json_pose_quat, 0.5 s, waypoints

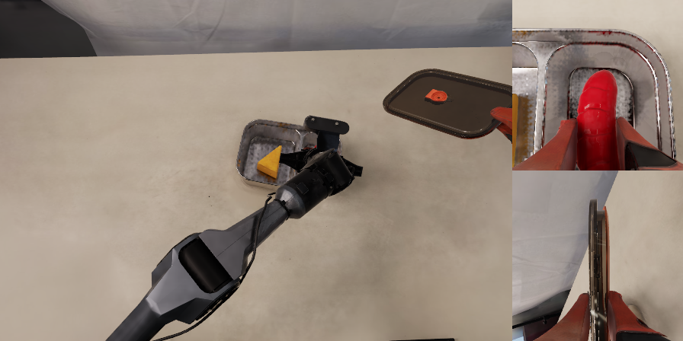R 406 -418 243, 75 43 -51, -39 -33 -86, 14. L 417 -124 55, 47 -8 -88, -21 -98 -3, 27. Camera 62 22 865, 38 -1 -92, -3 -100 0
{"right": {"position": [0.406, -0.418, 0.243], "rotation": [0.418, -0.769, 0.402, -0.269], "gripper": 0.014}, "left": {"position": [0.417, -0.124, 0.055], "rotation": [0.013, 0.963, -0.103, 0.247], "gripper": 0.027}}

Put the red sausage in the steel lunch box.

{"right": {"gripper": 0.007}, "left": {"position": [0.418, -0.124, 0.034], "rotation": [0.014, 0.962, -0.102, 0.251], "gripper": 0.020}}
